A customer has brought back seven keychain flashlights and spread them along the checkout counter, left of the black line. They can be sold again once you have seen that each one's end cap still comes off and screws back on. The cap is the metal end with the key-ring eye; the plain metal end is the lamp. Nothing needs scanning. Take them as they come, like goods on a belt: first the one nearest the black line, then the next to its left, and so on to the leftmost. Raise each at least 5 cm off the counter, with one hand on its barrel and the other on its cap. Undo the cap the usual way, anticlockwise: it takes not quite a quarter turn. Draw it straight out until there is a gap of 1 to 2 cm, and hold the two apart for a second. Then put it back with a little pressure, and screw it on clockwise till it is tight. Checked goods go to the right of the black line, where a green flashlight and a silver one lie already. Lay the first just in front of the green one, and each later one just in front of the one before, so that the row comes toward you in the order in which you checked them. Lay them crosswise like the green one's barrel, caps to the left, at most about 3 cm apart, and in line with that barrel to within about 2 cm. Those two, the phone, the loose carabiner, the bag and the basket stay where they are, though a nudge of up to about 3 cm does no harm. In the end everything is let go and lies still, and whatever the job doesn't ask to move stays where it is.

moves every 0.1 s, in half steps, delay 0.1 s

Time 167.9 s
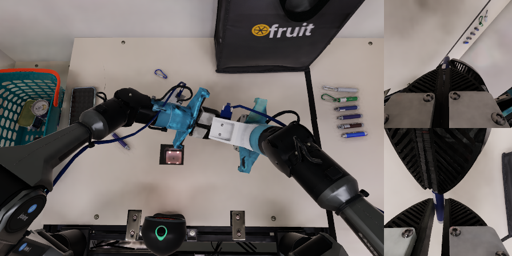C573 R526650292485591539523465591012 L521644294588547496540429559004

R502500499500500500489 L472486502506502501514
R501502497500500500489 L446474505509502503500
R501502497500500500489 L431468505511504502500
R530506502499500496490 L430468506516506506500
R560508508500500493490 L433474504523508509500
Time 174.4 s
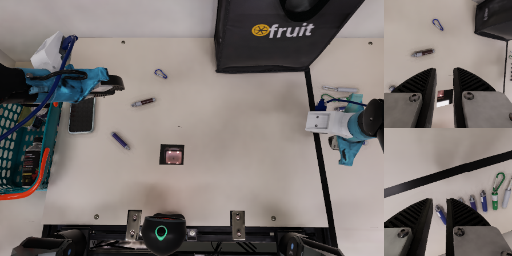C573 R591657292517597518523478595018 L455626313550578537584445503021

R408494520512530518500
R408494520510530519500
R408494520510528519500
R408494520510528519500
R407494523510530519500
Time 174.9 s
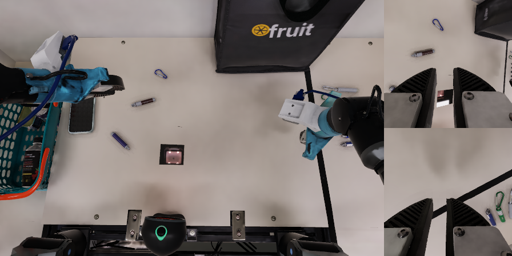C573 R572657295511597521543477587018 L455626313550578537584445503021

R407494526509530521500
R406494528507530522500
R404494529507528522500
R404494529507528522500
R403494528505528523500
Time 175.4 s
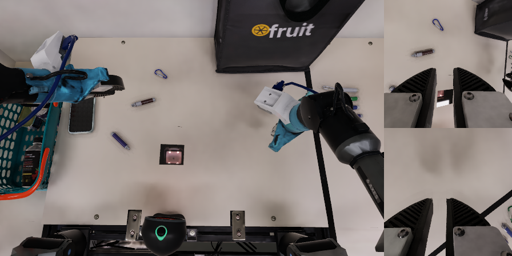C573 R555657299504597522562480576018 L455626313550578537584445503021

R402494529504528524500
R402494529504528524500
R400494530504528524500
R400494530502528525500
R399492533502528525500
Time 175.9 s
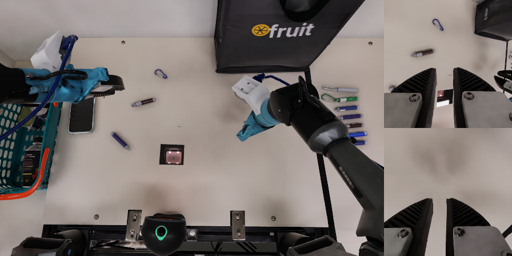C573 R537657303496597522577489563018 L455626313550578537584445503021

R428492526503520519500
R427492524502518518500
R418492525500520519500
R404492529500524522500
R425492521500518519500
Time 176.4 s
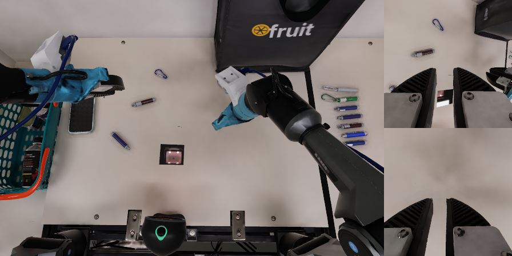C573 R522658307489597522586498551018 L455626313550578537584445503021

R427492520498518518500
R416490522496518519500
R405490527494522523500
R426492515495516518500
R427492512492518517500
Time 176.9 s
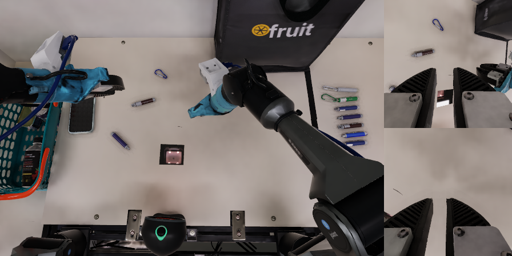C573 R507658312482596520592509539018 L455626313550578537584445503021

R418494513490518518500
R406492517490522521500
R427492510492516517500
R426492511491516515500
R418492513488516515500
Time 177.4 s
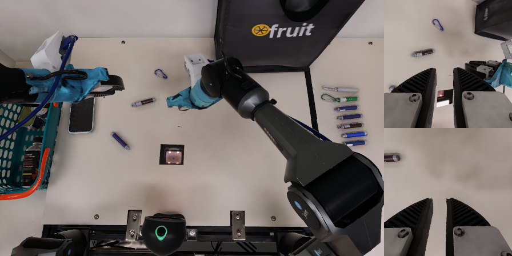C573 R493658315475595517594520526018 L455626313550578537584445503021

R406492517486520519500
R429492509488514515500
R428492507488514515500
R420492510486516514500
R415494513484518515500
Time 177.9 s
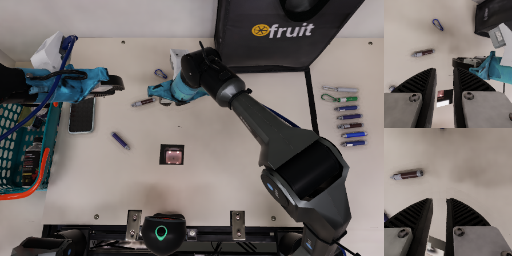C573 R479659319469594512595529513018 L455626313550578537584445503021

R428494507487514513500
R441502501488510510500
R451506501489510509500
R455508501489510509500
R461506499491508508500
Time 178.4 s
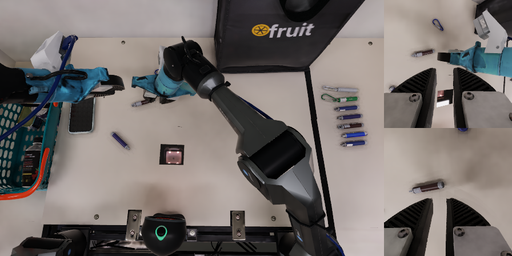C573 R468662322465593507594535500018 L455626313550578537584445503021

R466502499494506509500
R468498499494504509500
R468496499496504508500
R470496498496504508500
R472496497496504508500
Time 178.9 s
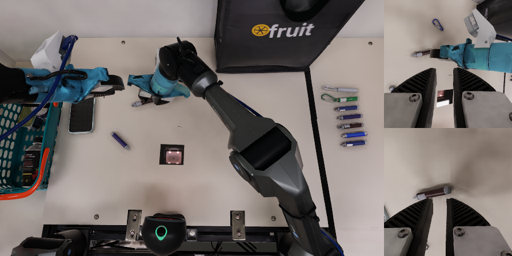C573 R464665322463593504592538494018 L455626313550578537584445503021

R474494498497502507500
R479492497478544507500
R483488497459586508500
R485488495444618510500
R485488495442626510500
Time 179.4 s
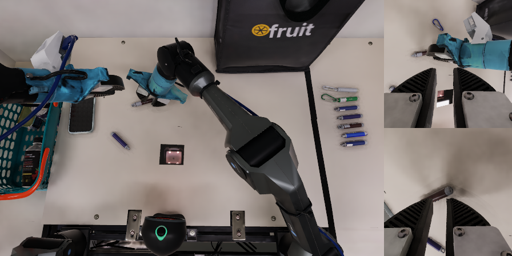C573 R463666323462592503585536462018 L455626313550578537584445503021

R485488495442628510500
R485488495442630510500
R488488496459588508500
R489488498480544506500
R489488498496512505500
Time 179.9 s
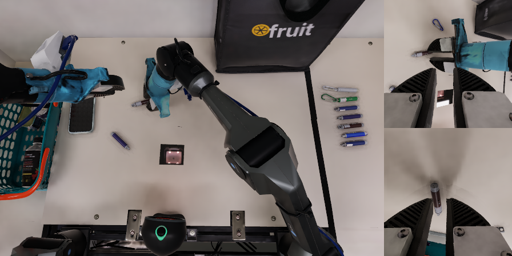C573 R464667324462592501526512404018 L455626313550578537584445503021

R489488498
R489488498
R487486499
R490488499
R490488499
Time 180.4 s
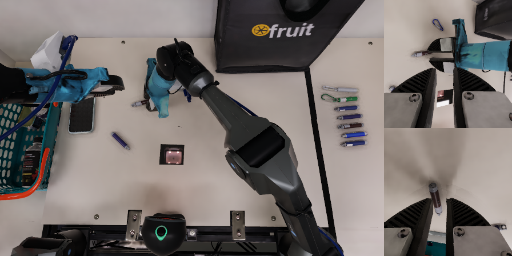C573 R464667323462592501523511403018 L455626313550578537584445503021

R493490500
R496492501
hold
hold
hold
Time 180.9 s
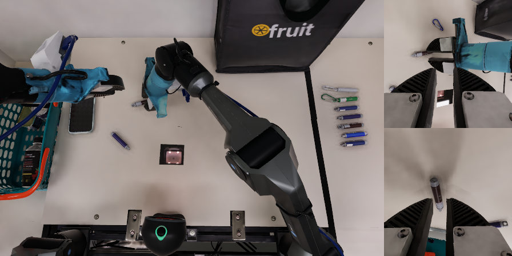C573 R463665323460592502523512403018 L455626313550578537584445503021

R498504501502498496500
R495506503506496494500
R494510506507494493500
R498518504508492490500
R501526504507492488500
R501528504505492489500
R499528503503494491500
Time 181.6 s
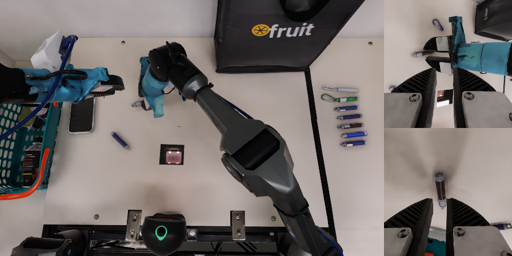C573 R460665324463593506527517405018 L455626313550578537584445503021

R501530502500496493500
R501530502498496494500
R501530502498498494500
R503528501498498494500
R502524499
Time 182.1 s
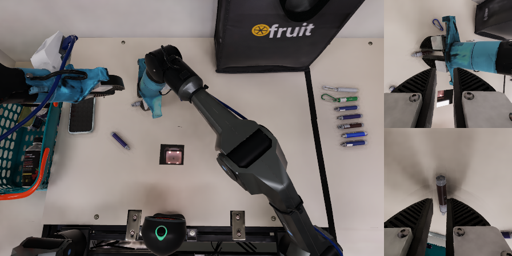C573 R459668325463593506528517406018 L455626313550578537584445503021

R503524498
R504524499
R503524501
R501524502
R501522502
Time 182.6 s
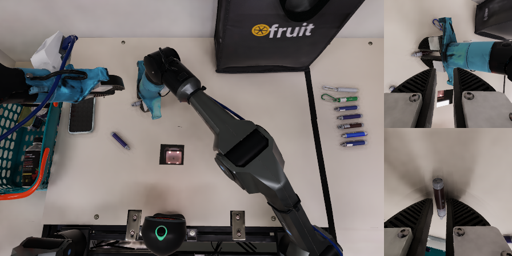C573 R458670325464593506528517406018 L455626313550578537584445503021

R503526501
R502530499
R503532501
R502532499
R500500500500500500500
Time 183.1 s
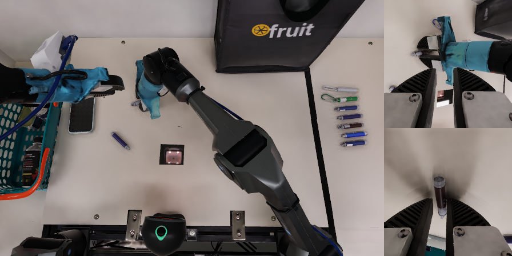C573 R457670325463593506528518406018 L455626313550578537584445503021

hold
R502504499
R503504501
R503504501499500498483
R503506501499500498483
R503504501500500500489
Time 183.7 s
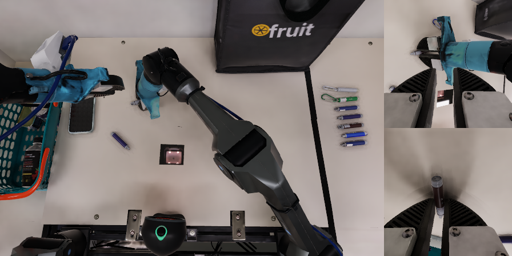C573 R457670325463593507528518406012 L455626313550578537584445503021

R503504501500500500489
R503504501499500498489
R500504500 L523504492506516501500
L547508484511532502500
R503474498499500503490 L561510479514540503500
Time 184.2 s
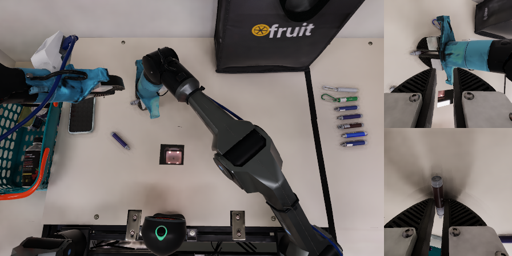C573 R457670326463593507528518406012 L456626313550578537584446499021

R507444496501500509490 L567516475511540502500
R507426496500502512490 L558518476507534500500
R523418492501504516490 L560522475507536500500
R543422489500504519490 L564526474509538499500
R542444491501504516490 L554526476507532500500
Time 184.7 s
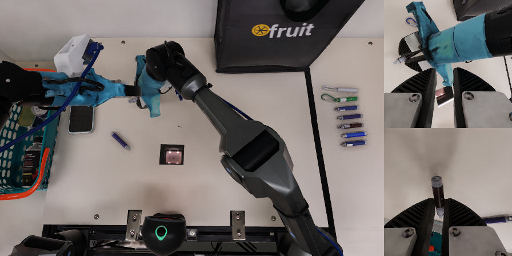C573 R460659322457590505525518405012 L469626309559575530580449469021

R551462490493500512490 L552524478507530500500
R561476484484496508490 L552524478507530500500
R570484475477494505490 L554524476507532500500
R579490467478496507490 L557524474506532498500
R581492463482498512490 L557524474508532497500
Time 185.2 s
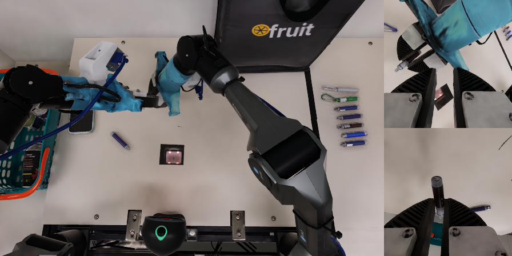C573 R471655320452588498524511404012 L477628306564573525573453450021

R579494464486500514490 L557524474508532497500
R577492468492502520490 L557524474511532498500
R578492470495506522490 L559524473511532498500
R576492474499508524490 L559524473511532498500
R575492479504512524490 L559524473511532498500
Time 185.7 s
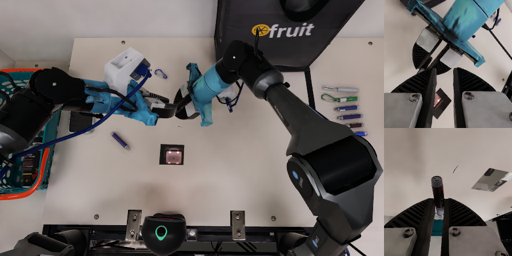C573 R488655310443582489522502402012 L488629302569570517559458431021

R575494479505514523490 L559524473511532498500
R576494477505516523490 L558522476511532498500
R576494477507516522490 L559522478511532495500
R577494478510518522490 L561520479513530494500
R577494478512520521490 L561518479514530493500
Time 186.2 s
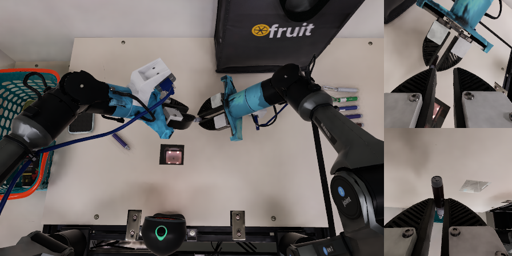C573 R506655304430571497509506401012 L499633297574567507540465416021

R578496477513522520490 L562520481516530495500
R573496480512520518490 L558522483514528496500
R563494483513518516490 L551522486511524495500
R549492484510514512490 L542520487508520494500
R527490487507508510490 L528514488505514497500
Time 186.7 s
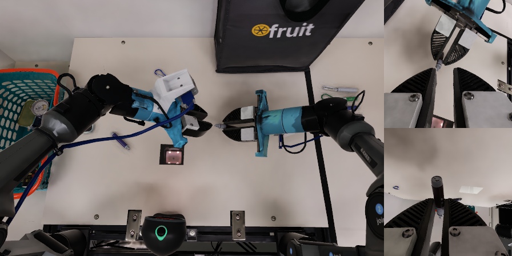C573 R521655300424563512494512401012 L508636295576565501525473407021

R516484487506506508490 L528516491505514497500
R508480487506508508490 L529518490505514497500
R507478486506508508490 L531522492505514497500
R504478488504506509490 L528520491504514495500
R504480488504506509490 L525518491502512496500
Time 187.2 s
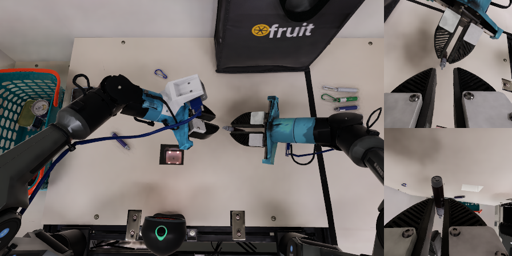C573 R525653298422560519487515402012 L513639295577564499517478404021

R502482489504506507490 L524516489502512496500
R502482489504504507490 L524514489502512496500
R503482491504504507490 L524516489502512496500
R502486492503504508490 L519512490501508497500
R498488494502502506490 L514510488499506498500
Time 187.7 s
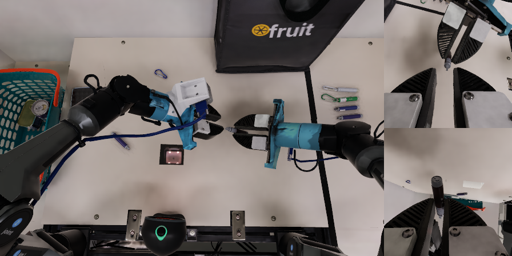C573 R526651296422558524483517403012 L516641295578563497510482402021

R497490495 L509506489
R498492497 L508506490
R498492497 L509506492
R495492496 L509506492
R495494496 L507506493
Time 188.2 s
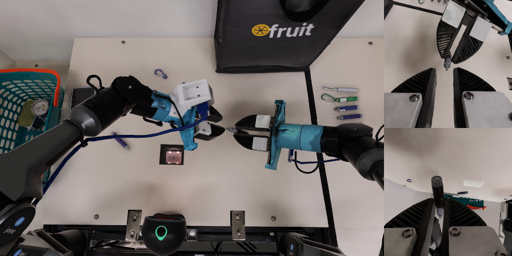C573 R526650296421557525482517403012 L517642294578562496509483402021

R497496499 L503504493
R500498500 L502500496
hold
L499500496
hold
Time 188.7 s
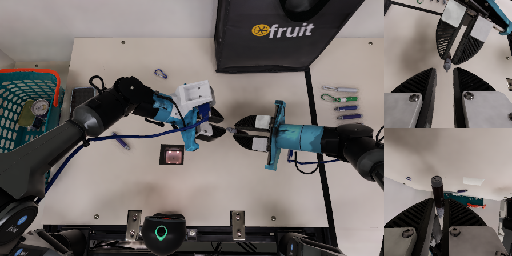C573 R526650296421556525482517403012 L518642294578562495509482402021

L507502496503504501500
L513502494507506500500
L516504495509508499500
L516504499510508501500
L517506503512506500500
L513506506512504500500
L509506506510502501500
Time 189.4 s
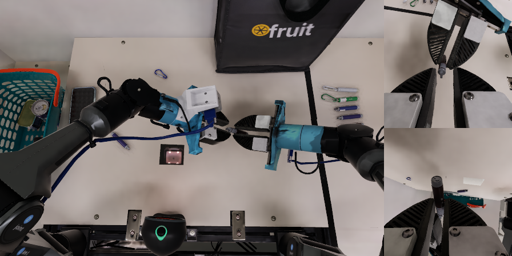C573 R526650296421556525482517403012 L521643292578562493502487401021

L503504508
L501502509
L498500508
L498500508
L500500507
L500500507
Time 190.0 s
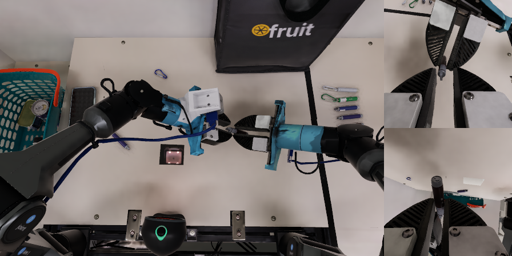C573 R526650296421556525482517403012 L521644292578562494501489401021

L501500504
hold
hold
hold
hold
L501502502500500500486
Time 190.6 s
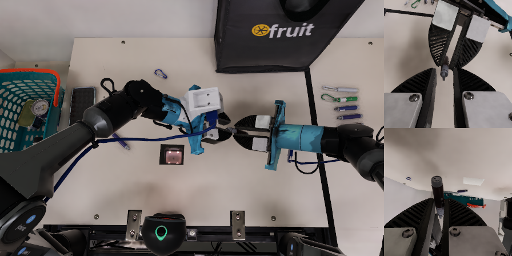C573 R526650296421556525482517403012 L522644293578562495502490401021

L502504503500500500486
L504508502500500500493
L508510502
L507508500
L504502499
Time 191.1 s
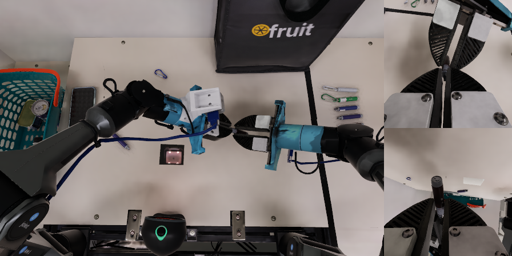C573 R526650296421556525482517403012 L522645293578563495502490400004

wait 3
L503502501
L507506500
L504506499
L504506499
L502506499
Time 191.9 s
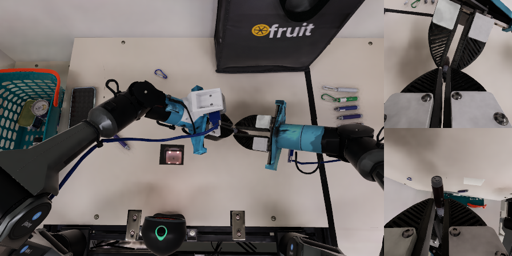C573 R526650296421556525481517403012 L523645293578562496502491400004

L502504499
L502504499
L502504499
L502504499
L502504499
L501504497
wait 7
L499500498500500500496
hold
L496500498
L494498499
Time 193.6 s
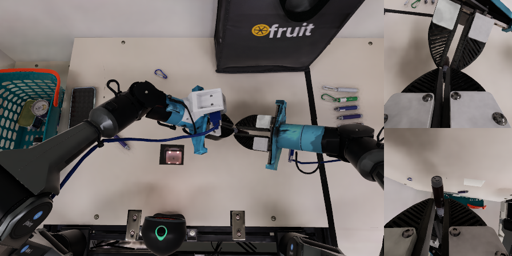C573 R527650296421556525482518403012 L523646293578562496502491400003

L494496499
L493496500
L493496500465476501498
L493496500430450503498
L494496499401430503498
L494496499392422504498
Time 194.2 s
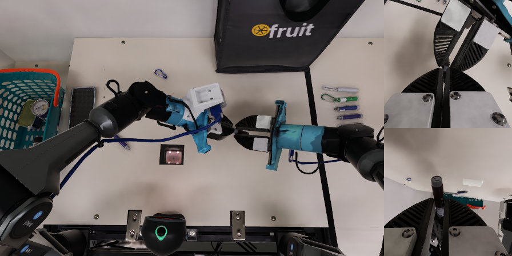C573 R527650296421556525482518403012 L523646293579562495517471406003

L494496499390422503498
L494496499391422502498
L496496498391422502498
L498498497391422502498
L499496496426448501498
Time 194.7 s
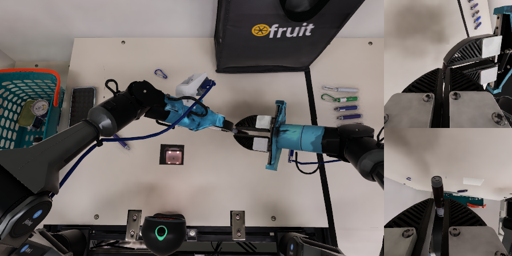C573 R526650296421556525482517403012 L523645295580560495557422472002

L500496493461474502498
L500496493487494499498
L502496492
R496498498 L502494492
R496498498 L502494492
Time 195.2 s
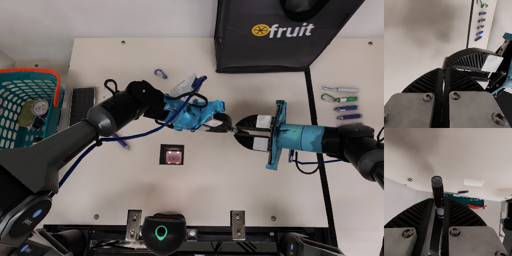C573 R527650296421556525481517403012 L523646295580560496560420502002

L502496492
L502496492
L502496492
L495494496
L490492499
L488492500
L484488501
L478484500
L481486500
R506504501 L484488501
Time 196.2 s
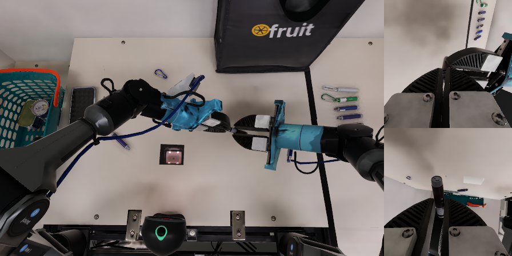C573 R525649296420555525482517403012 L521645295581559494559419503002

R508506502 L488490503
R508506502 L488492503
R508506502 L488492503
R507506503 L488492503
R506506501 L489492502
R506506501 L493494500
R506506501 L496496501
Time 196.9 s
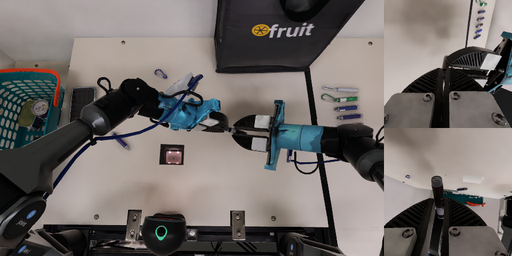C573 R525649295420555524482517403012 L520644295581559494559419502002

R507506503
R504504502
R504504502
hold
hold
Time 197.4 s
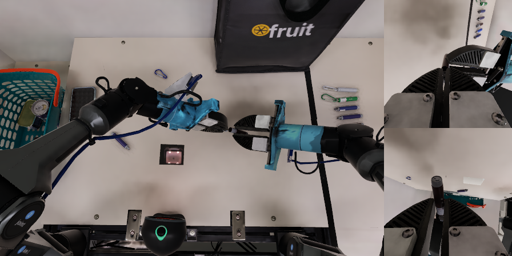C573 R526649296421556525482517403012 L520643294580559494559419502002

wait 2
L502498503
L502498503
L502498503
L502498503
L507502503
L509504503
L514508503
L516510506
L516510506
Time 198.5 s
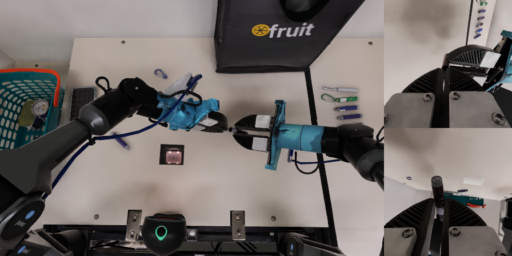C573 R526649296421556525482517403012 L520644294580559494559420502002

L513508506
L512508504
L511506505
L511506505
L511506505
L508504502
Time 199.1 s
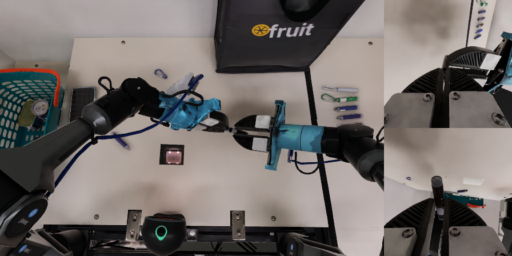C573 R526649295421556525482517403012 L521644295580559494559420502002

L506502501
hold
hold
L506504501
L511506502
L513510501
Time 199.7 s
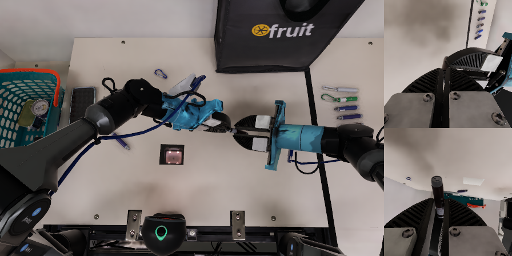C573 R526650296421556525482517403012 L522645295580559494559420502002

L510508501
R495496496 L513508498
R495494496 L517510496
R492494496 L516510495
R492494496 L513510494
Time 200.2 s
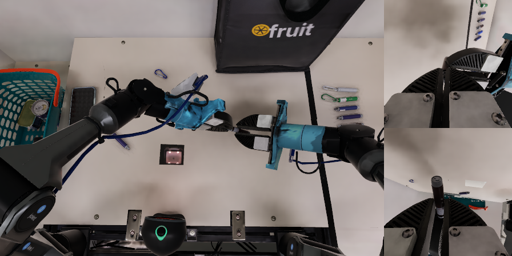C573 R528650296422557526480517404012 L523646296581559495559419501002

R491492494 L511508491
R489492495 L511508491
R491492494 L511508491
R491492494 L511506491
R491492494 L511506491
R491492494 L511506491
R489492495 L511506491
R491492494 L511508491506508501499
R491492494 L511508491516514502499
